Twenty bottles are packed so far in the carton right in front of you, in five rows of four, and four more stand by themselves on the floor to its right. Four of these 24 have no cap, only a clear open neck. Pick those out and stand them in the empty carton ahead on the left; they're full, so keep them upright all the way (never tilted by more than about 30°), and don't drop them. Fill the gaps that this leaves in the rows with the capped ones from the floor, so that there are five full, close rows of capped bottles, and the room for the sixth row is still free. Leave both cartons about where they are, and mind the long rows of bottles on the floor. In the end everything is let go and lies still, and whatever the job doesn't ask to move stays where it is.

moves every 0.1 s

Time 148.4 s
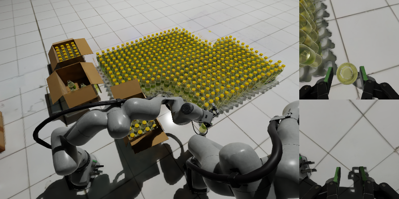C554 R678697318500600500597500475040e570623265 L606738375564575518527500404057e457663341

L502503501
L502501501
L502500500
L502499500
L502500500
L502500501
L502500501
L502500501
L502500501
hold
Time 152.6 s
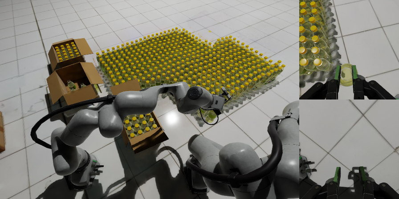C554 R678697318500600500597500475040e570623265 L608697376564573522531501405026e451651338

L497470496498504502490
L497481497498504501490
L498488497498504501490
L497492496498504501490
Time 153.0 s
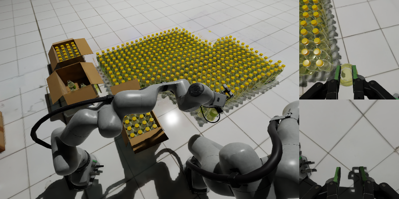C554 R678697318500600500597500475040e570623265 L608693376564573522531501405026e451650338

L497492496498504501490
L497492496498504501490
L497492496498504501490
L497492496498504501490
L497492496498504501490
L497493498499503501490
L497494499
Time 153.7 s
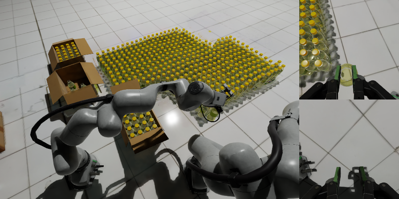C554 R678697318500600500597500475040e570623265 L607692376565574519528500404026e451650338

L498496499
L499499498
L499500498
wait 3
L499491500
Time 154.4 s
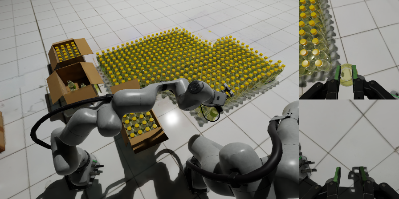C554 R678697318500600500597500475040e570623265 L607691375565574519528500404026e450650338

L498483500
L493464503500499501490
L487449505
L470441514500495500490
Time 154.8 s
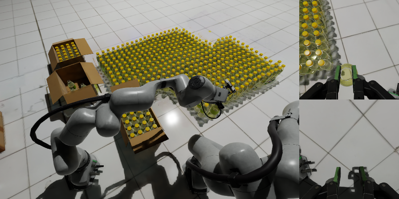C554 R678697318500600500597500475040e570623265 L605682376564574519528500404026e448647338

L454439522500493500490
L435453530500489501490
L420469535500486502490
L409487536500484502490
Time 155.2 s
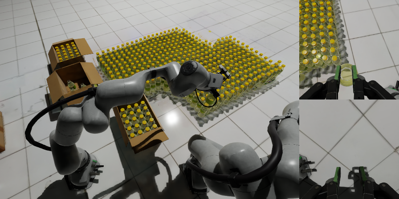C554 R678697318500600500597500475040e570623265 L591665384563574524536500407026e437635336

L403498536499483502490
L400505537499482500490
L399507538500481499490
L399507538500481498490
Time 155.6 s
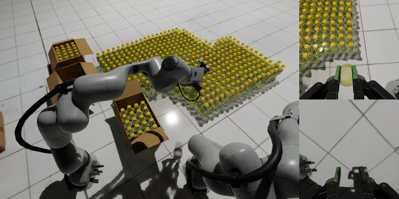C554 R678697318500600500597500475040e570623265 L566664395557576533549501413026e420622331

L400505537500481498490
L401503536500482497490
L403501536500482497490
L405500536500482496490
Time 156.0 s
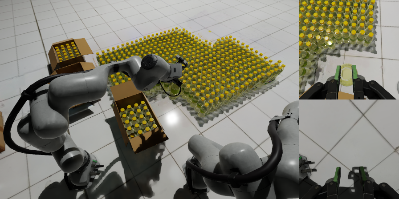C554 R678697318500600500597500475040e570623265 L539666406549577541562502422026e404615322

L407499535500482495490
L409498535501483495490
L410497535501483495490
L412496535501483495490
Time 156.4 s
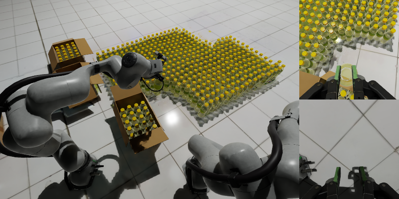C554 R678697318500600500597500475040e570623265 L512666416542577549574503433026e392612313

L413495535501483495490
L414495535502483495490
L415494536502483495490
L416494536502484495490
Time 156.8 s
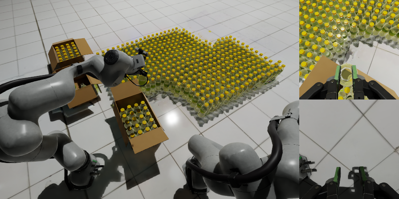C554 R678697318500600500597500475040e570623265 L486666427533577554584502445026e384612306

L417494537502484495490
L417494537503484496490
L417494537503485497490
L417493538504485497490
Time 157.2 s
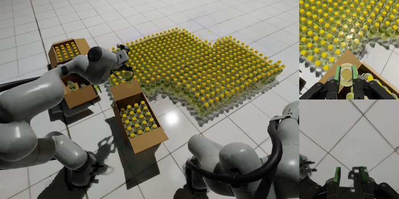C554 R678697318500600500597500475040e570623265 L460667436525577559592500460026e379613300

L417493539504486498490
L417493540504486498490
L418492541504486499490
L418492541504486499490
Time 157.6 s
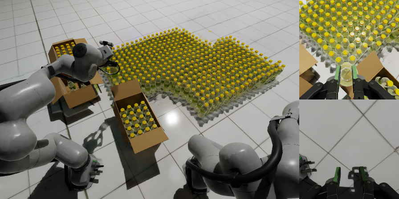C554 R678697318500600500597500475040e570623265 L434667446517577562597499475026e378614298

L418492542505486500490
L419492543505486500490
L419491545505486500490
L419492548504486500490
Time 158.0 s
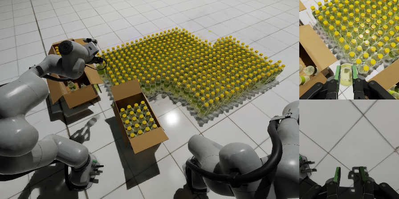C554 R678697318500600500597500475040e570623265 L409667454508577564599499489026e378613299

L419491551504486500490
L419491554504485501490
L419491555504485501490
L419492556504485501490
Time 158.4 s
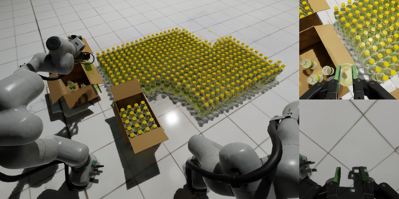C554 R678697318500600500597500475040e570623265 L384667463498577564600499504026e379613305

L418492557504485502490
L418496557504486502490
L419500557504486501490
L424508554504488501490
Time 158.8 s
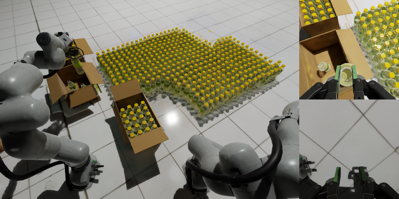C554 R678697318500600500597500475040e570623265 L359668474489577563598499519026e380612317

L429515551504490502490
L442522545504493502490
L453527540504495503490
L468528532504497503490
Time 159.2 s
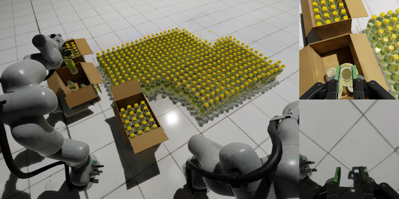C554 R678697318500600500597500475040e570623265 L342677481484577562597498526026e381614329

L478526526503498503490
L486519520504499503490
L490511516504500503490
L492502513504500502490
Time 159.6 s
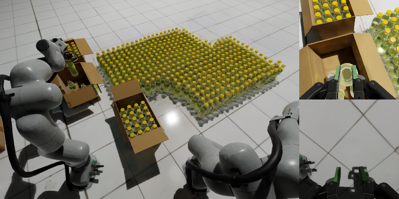C554 R678697318500600500597500475040e570623265 L339686485484577562596499527026e382615336

L493496510504500502490
L493493509504500502490
L493491508504500502490
L494491508504499502490
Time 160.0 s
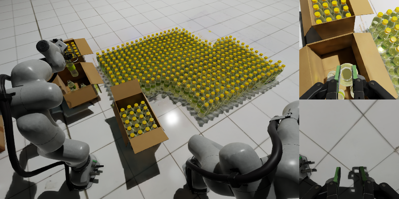C554 R678697318500600500597500475040e570623265 L339687485484577562596499526026e382616337

L494491508504499502490
L495491509504499502490
L495491508504499502490
L495491508504499502490
L495492508504499502490
L495492508504499502490
L495492508504499502490
L495492508504499502490
L495492508504499502490
L495494507503499502490
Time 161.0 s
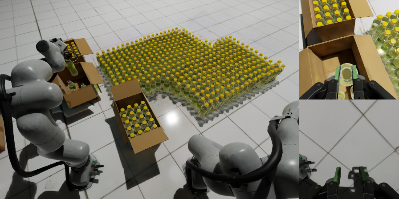C554 R678697318500600500597500475040e570623265 L339685486483575564596499527026e382616337

L496496505
L497498504
L497498503
L498498503
L498498503
L498499503
L498499503
L498499503
L498499503
L498498503
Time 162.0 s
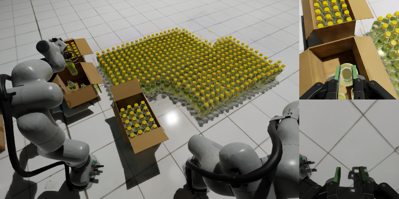C554 R678697318500600500597500475040e570623265 L338685487483575564596499527026e382616337

L498499502
L499499502
hold
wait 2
L499506500
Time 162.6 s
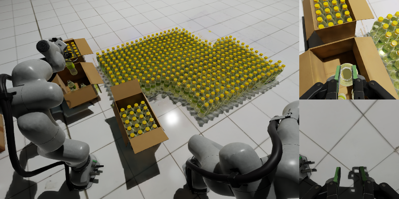C554 R678697318500600500597500475040e570623265 L338685487482574564596500527026e382616338

L499513500
L499528500
L499541499
L500538498
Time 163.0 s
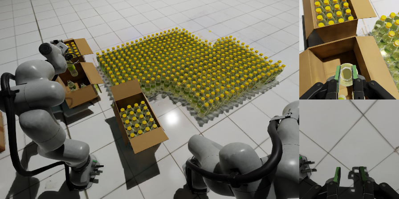C554 R678697318500600500597500475040e570623265 L337691488481574564596500528026e382617341

L500542497
L501543496
L502544496
L501548495
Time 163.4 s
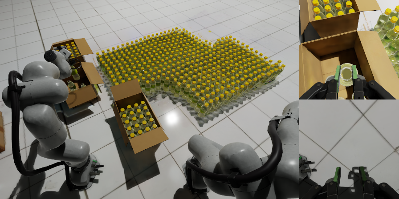C554 R678697318500600500597500475040e570623265 L336704488481574564596500529026e383620347

L501550495
L501549495
L501549495
L501547495
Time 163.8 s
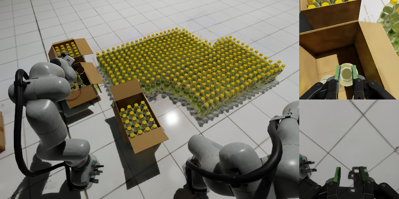C554 R678697318500600500597500475040e570623265 L337718488481574564596500529026e382623353

L501542495
L500536495
L500530495
L500524495
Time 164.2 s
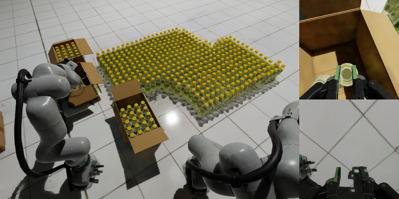C554 R678697318500600500597500475040e570623265 L336730488481574564596500528026e378627359

L501517495
L501513495
L502511495
L502510496
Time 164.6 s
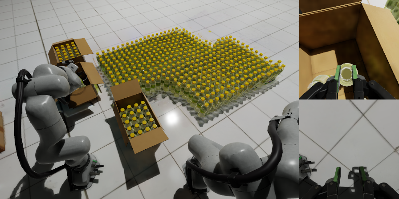C554 R678697318500600500597500475040e570623265 L336734488481574564596500528026e376629361

L502509495
L501509495
L501509495
L501509495
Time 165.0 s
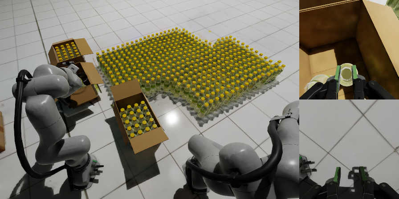C554 R678697318500600500597500475040e570623265 L336736488481574564596500528026e375630362

L501507496
L501505496
L501502496
L501500496
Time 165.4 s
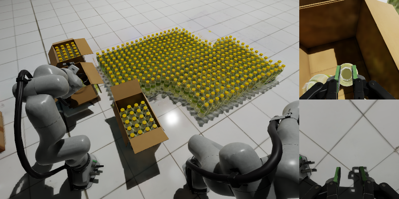C554 R678697318500600500597500475040e570623265 L336738488481574564596500528026e374630362

L501500496
L502500496
L502500496
L502500496
L502500496
L501500496
L501500496
L501500496
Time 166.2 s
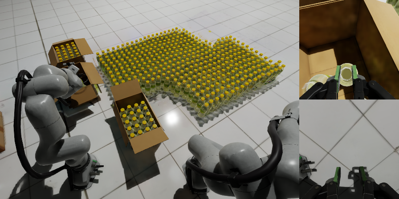C554 R678697318500600500597500475040e570623265 L337738488482574564596500528026e374630362

L501500496
L501500496
L501500496500501500531
L500500496500500500531
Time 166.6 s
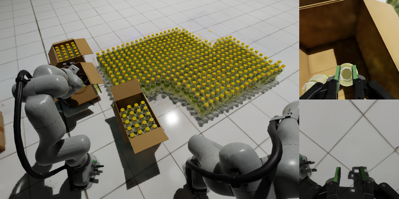C554 R678697318500600500597500475040e570623265 L337738488482574565596500527031e374630362

L500500496500500500530
L501503495498500500520
L502504494498501499511
L502505494
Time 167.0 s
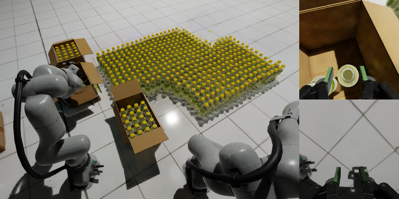C554 R678697318500600500597500475040e570623265 L336737488481573566596500528056e373630362

L502505494
L502505494
L503505494
L503505494
L503506494
L503506494
L503506493
L503499493
L502492493
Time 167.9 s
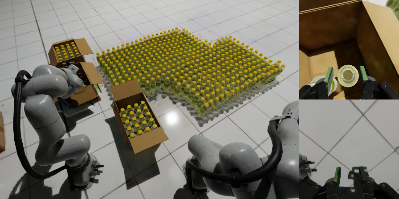C554 R678697318500600500597500475040e570623265 L336736489481573566596500527056e374630362

L502480493
L503471492497500499500
L504459491496501499500
L507449491496500498500
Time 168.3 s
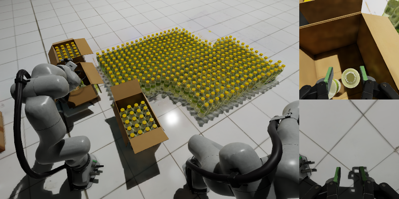C554 R678697318500600500597500475040e570623265 L335726489480572567596503527056e377627358

L508444490496500496500
L508443489496499496500
L507453488496499496500
L505462487496499496500
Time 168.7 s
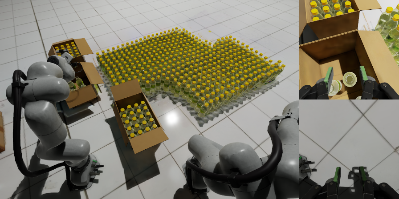C554 R678697318500600500597500475040e570623265 L335707490480571567596502526056e382621350

L505477488495499496500
L504487489495499497500
L504497490495499497500
L505504491495499497500
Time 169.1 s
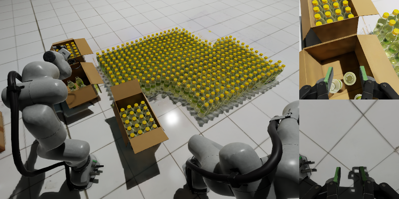C554 R678697318500600500597500475040e570623265 L336700489481571567597501526056e382619345

L505507491495499497500
L505508491495499497500
L504508491496499497500
L504508491496499498500
L504507491496499498500
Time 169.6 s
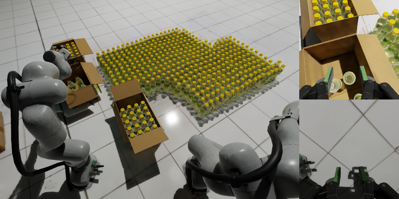C554 R678697318500600500597500475040e570623265 L336700489481572567597501526056e383619345

L504507491496499498500
L503508491496499497500
L503508491496499497500
L503508491496499497500
L503508491496499497500
L503508491496499497500
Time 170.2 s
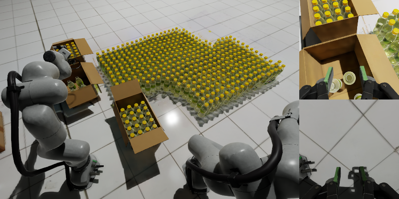C554 R678697318500600500597500475040e570623265 L336700489481572567597501526056e383619345

L503508491496499497500
L503506492497499498500
L503504494
L504502495
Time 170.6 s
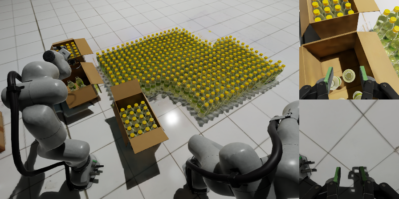C554 R678697318500600500597500475040e570623265 L336701488482574565596500527056e383619345

L503502496
L502502496
L502502496
L502502496
L502502496
L502502496
L502502496
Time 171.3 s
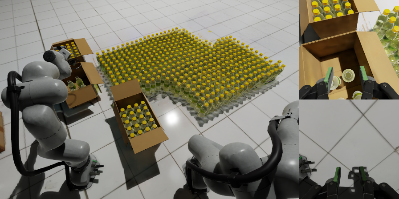C554 R678697318500600500597500475040e570623265 L336701488482574565596500527056e383619345

L501501496
L501501496
L501500497
hold
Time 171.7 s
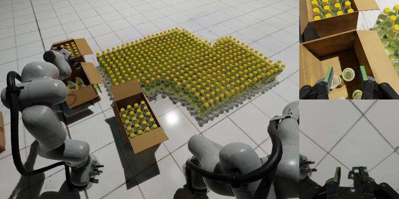C554 R678697318500600500597500475040e570623265 L337702487482574565596500527056e383619345

hold
hold
hold
hold
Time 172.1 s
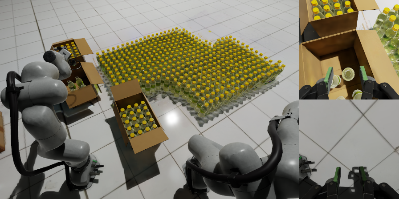C554 R678697318500600500597500475040e570623265 L337702487482574565596500527056e383619344

hold
hold
hold
hold
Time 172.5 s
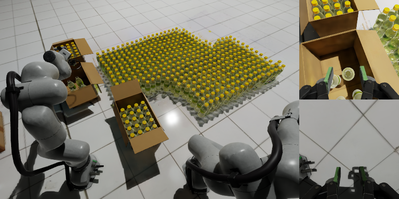C554 R678697318500600500597500475040e570623265 L337702487482574565596500527056e383618344

hold
hold
hold
hold
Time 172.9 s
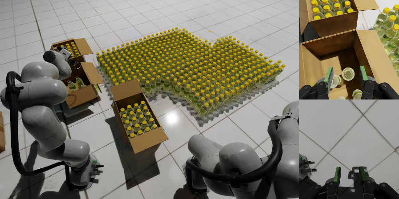C554 R678697318500600500597500475040e570623265 L337702487482574565596500527056e383618344

done
